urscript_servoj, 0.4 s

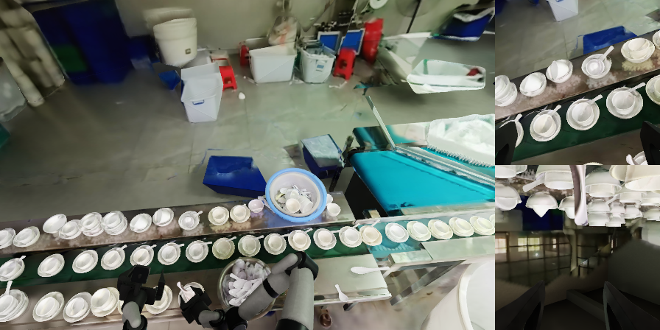R joints -75 18 -116 -126 -116 24 -68, 263 175 170, 72 60 -35, -64 77 1, 43. L joints -151 119 -126 -141 77 40 12, 278 263 371, 92 -1 -39, -13 -95 -29, 89. Camera -40 -66 1169, 70 -3 -71, -7 -100 -3
servoj([-1.3084, 0.3062, -2.0199, -2.2011, -2.0182, 0.4258, -1.1944]) # right
rq_move(132) # right
servoj([-2.6429, 2.0844, -2.2049, -2.4613, 1.3474, 0.7019, 0.2122]) # left
rq_move(3) # left

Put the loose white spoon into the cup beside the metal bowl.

halt
